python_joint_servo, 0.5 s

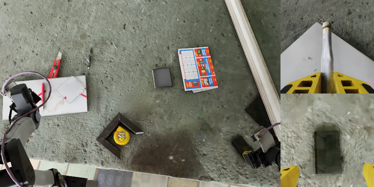R joints -43 84 55 -58 -25 -82, 230 -431 89, 33 27 -90, 63 -78 0, 78. L joints 25 91 38 11 -20 -21, 330 529 70, 49 61 -62, 81 -59 5, 14. Camera 59 -7 1053, 33 4 -94, 13 -99 0
right.servo_j([-0.757, 1.470, 0.965, -1.005, -0.442, -1.425])
right.gripper.move(0.078)
left.servo_j([0.437, 1.580, 0.670, 0.186, -0.356, -0.367])
left.gripper.move(0.014)

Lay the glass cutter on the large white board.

right.servo_j([-0.757, 1.470, 0.965, -1.005, -0.446, -1.426])
left.servo_j([0.493, 1.627, 0.727, 0.189, -0.351, -0.353])
left.gripper.move(0.000)
